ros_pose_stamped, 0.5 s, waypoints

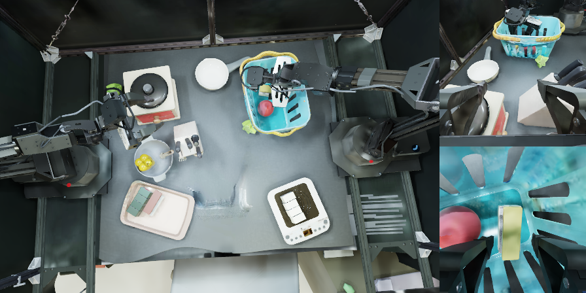R 218 -190 53, 25 12 -96, 96 -17 23, 46. L 107 175 200, 33 -86 -40, -94 -33 -7, 64. Camera -143 11 908, 20 -1 -98, -7 -100 -1
right_pose: {position: {x: 0.2180, y: -0.1901, z: 0.0527}, orientation: {x: 0.754, y: 0.641, z: 0.137, w: 0.037}}
right_gripper: {position: 0.0458}
left_pose: {position: {x: 0.1074, y: 0.1746, z: 0.2003}, orientation: {x: 0.669, y: -0.502, z: 0.464, w: 0.293}}
left_gripper: {position: 0.0640}

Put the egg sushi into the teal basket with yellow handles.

right_pose: {position: {x: 0.2183, y: -0.1851, z: 0.1677}, orientation: {x: 0.749, y: 0.646, z: 0.146, w: 0.026}}
right_gripper: {position: 0.0610}
left_pose: {position: {x: 0.1072, y: 0.1742, z: 0.2007}, orientation: {x: 0.668, y: -0.502, z: 0.464, w: 0.293}}
